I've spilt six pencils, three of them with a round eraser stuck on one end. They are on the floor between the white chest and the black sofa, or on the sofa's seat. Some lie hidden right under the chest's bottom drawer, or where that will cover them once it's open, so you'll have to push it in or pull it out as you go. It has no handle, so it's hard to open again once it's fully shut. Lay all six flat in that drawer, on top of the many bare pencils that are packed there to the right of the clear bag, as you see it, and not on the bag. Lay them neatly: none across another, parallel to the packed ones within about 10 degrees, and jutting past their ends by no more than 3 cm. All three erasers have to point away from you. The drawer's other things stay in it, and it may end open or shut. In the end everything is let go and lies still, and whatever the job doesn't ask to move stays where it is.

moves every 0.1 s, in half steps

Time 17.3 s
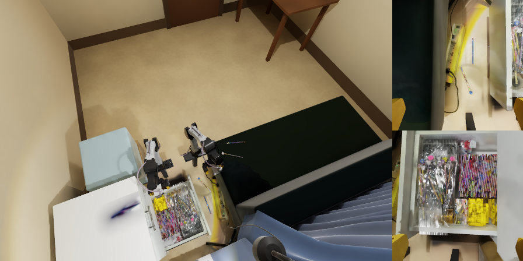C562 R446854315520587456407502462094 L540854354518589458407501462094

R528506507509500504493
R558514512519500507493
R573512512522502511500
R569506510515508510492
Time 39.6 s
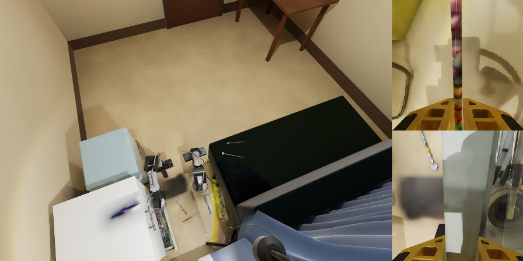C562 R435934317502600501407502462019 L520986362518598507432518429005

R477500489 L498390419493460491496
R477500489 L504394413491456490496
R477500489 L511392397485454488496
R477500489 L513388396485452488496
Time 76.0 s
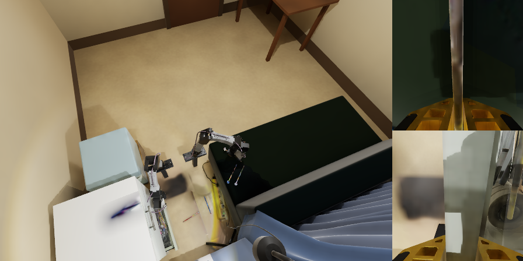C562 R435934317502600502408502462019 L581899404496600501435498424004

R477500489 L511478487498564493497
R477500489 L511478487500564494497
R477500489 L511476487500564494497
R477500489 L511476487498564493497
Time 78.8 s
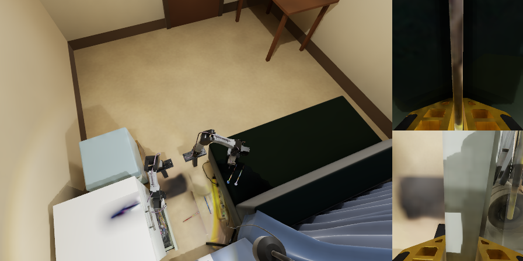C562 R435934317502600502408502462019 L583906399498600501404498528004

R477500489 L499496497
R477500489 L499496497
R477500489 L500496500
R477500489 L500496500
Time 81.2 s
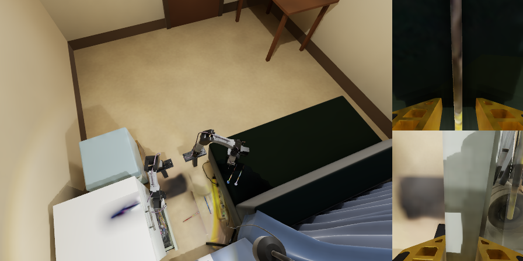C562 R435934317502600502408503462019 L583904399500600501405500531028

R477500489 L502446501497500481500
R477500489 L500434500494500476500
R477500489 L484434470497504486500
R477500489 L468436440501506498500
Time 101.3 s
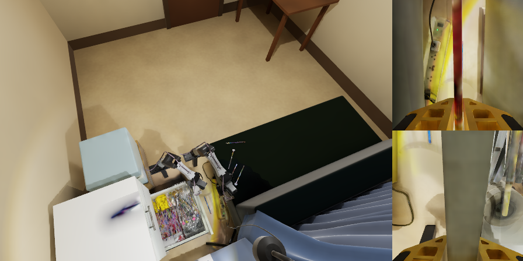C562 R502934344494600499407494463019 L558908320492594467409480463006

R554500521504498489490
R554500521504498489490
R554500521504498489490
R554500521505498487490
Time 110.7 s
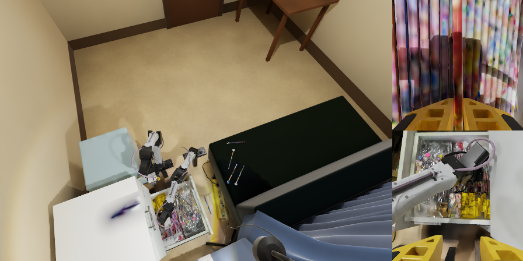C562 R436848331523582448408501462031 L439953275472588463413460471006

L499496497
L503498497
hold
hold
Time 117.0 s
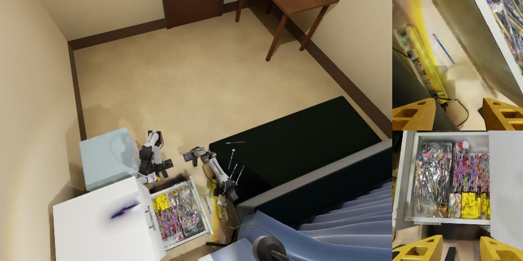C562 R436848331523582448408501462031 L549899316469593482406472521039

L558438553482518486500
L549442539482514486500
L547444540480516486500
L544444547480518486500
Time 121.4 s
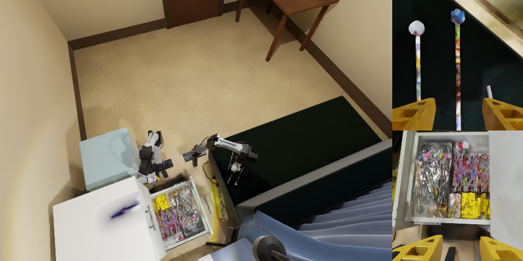C562 R436848331522582448408501462031 L585889367478590463412498548039

L487536478
L477546471
L472544467
L478526474
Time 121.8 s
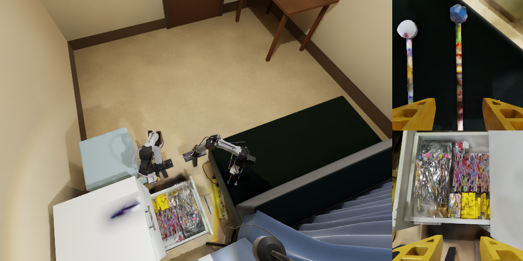C562 R436848331522582448408501462031 L583897364479590463413499549039

L484524481
L489524485
L488526487
L488520487
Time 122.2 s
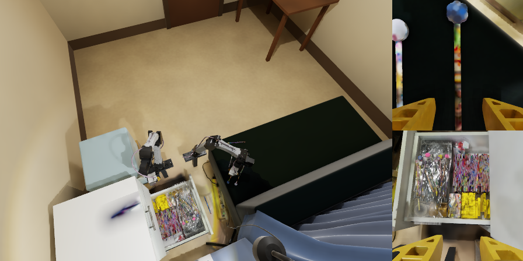C562 R436848331522582448408501462031 L582902363479590463412499548039

L490516487
L491514490
L493514491
L493512491
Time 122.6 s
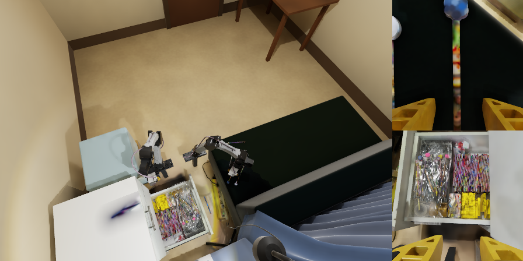C562 R436848331522582448408501462031 L582905363479590463412499548039

L493514491
L493510491
L493506491
L495502491
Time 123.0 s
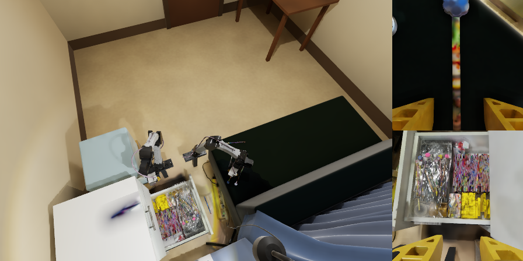C562 R436848331522582448408501462031 L582906363479590463412499548039

L493502491
L495500491
L495500491
L495500491
L498500495
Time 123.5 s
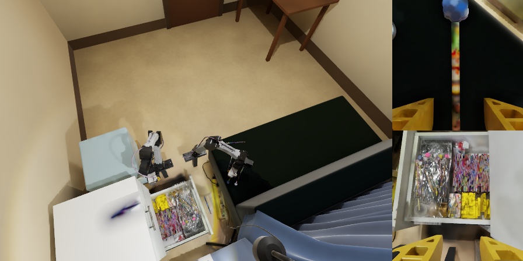C562 R436848331522582448408501462031 L581907362478590463412499548039

hold
hold
hold
L500500500500502500461
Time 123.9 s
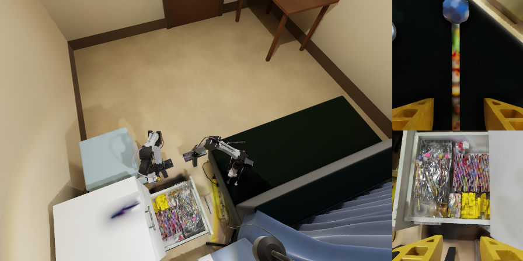C562 R436848331522582448408501462031 L581907362478590463412498547027

L500500500500502500461
L500500500500502500486
hold
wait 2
L500472489502500501496
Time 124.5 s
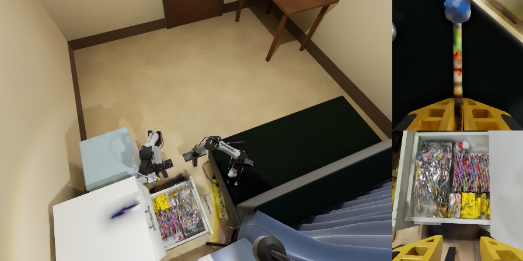C562 R436848331522582448408501462031 L581906362478590463412498547005

L495442479504500501496
L488424444509498504496
L477426416515494506496
L472456409518490509496
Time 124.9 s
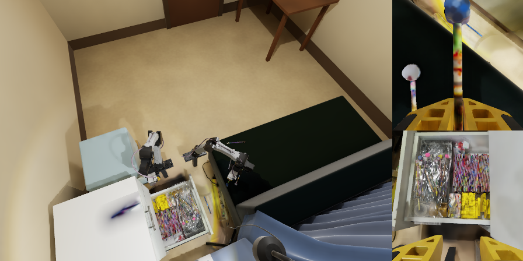C562 R436848331522582448408501462031 L576892351476591466414496550005

L469486421519484512496
L472500435520482514496
L484504459517482511496
L479506455514484508496
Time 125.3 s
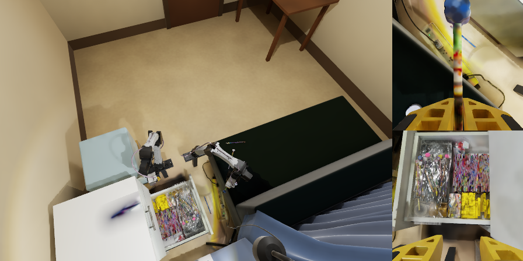C562 R436848331522582448408501462031 L570889339472591470412488547005

L470508451516484508496
L459510441518484509496
L468512455514486508496
L467518459515484506496
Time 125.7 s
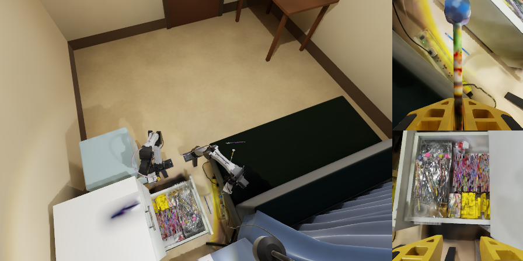C562 R436848331522582448408501462031 L562888330470592474412483544005

L464518456515482506496
L454520447515482506496
L466520456513484505496
L465524458511482504496
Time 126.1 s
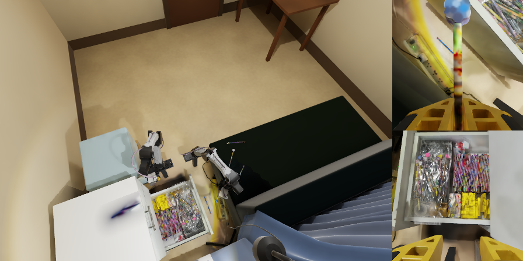C562 R436848331522582448408501462031 L553889322468592477410478539005

L464526456509482504496
L453530451511480504496
L457530468513484505496
L453536471514482508496
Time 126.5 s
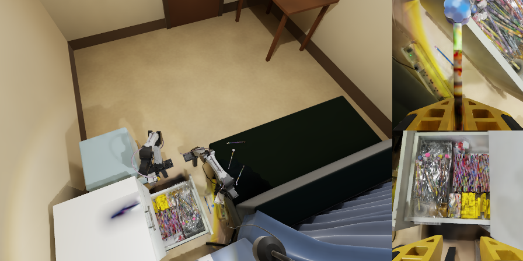C562 R436848331522582448408501462031 L545890314468592476409478534005

L451540467513482505496
L443542465513480505496
L450534474513484505496
L451532476513482505496
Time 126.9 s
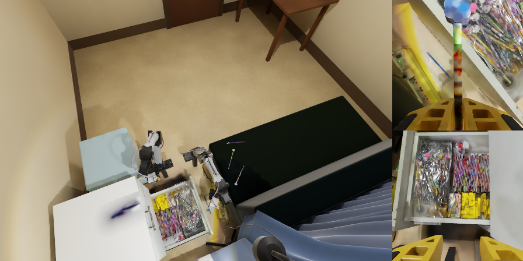C562 R436848331522582448408501462031 L535894308467592476408475530005

L451534472511480504496
L443540469511478504496
L452534479512482503496
L452534481512482503496
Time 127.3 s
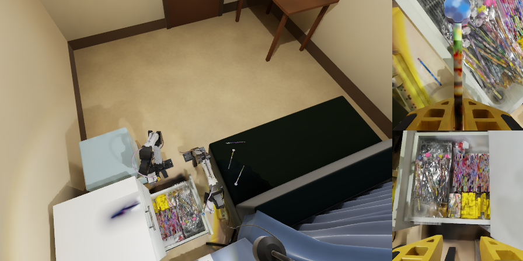C562 R436848331522582448408501462031 L525897302467591476407472524005

L451536476508480501496
L444542473510478502496
L454534486510482502496
L453532483508480501496
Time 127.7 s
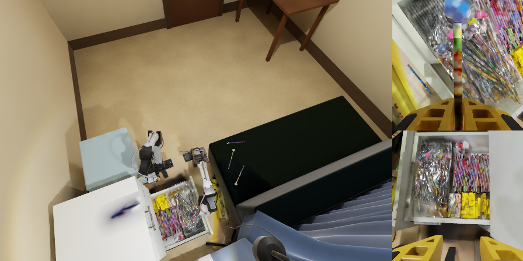C562 R436848331522582448408501462031 L516900297466591474406471520005

L451538478509478499496
L445538476509476499496
L455534484509480499496
L456542487511480500496
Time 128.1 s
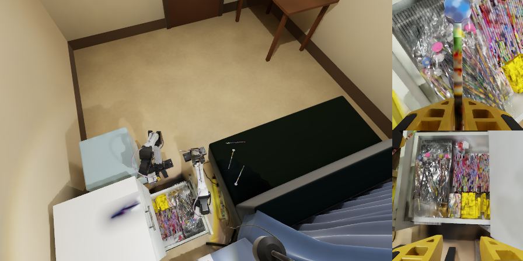C562 R436848331522582448408501462031 L504903292467590471406470514005

L453548483509478499496
L448556479509476499496
L457554489512480498496
L456560491512478498496
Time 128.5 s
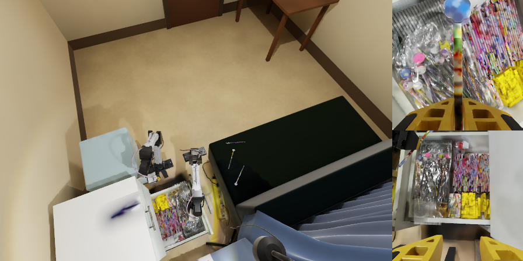C562 R436848331522582448408501462031 L494905287468589468405469509005

L454564486510476497496
L448570484510474496496
L460564493512478496496
L461568495512478496496
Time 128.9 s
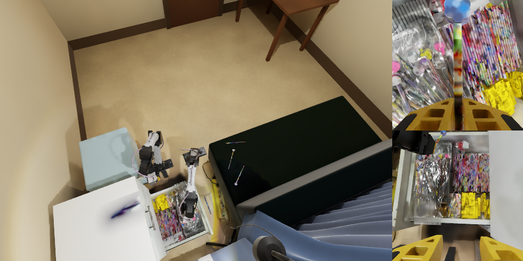C562 R436848331522582448408501462031 L484909284469588465405468503005

L459568490509476495496
L452574485507472494496
L463570496510476496496
L463574496510476496496
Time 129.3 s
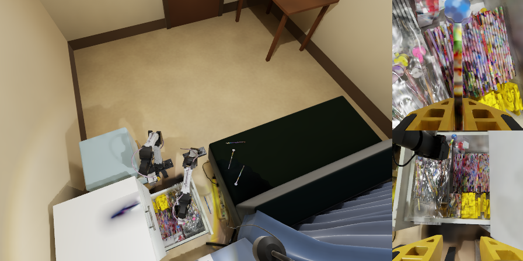C562 R436848331522582448408501462031 L472915281470588462406467497005

L464574488507474494496
L460580482505472493496
L470572490507476492496
L469570486505476493496
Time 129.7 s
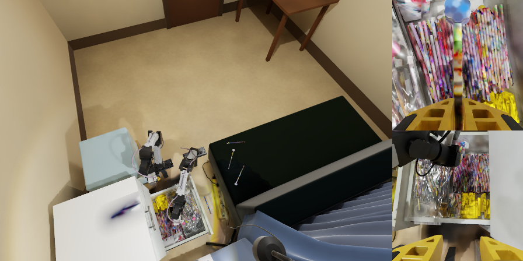C562 R436848331522582448408501462031 L463923280473588462406467489005

L469564470498474493496
L462566459494472493496
L474552468497476492496
L477556467497478492496
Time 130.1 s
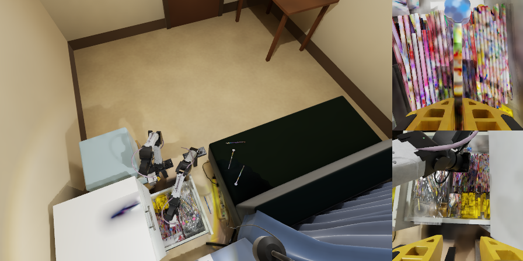C562 R436848331522582448408501462031 L454932277477588459407467483005

L478560459494476493496
L477568454492476493496
L485564468497478492496
L493562476498482493496
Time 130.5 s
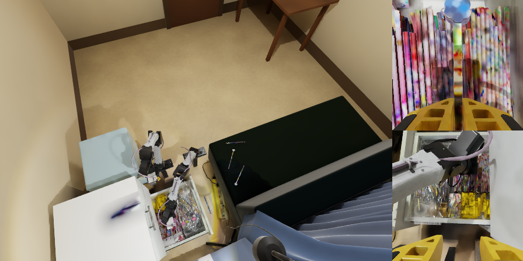C562 R436848331522582448408501462031 L448940273480588456408468477005

L500552474496484494496
L506548474494486493496
L506546479496488494496
L505542483497488492496
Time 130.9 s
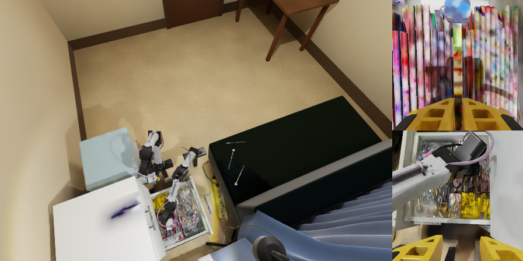C562 R436848331522582448408501462031 L447945271482587455409468475005

L504538484496490494496
L506534485496490494496
L508532486496490494496
L508534486498490493496
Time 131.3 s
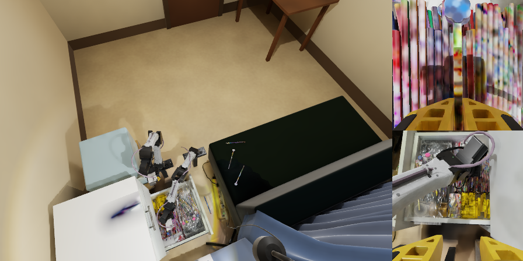C562 R436848331522582448408501462031 L446949269482587454409467474005

L508534486498492493496
L508530490498492493496
L511526494498492493496
L513522494498492493496
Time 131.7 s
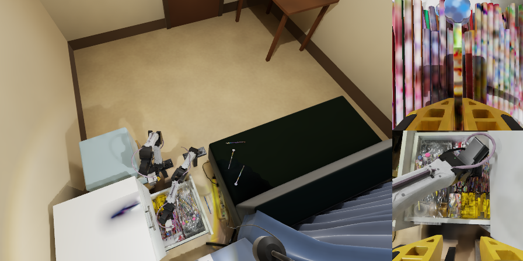C562 R436848331522582448408501462031 L445950269483587453409467473005

L513522494498492493496
L513522494498492493496
L513522494498494493496
L510518496500494496496
L508510497
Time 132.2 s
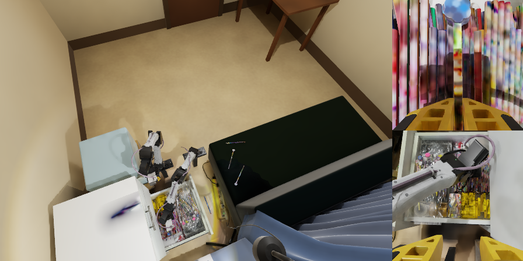C562 R436848331522582448408501462031 L446952269486587453409470471005

L504502495
L503502497
hold
hold
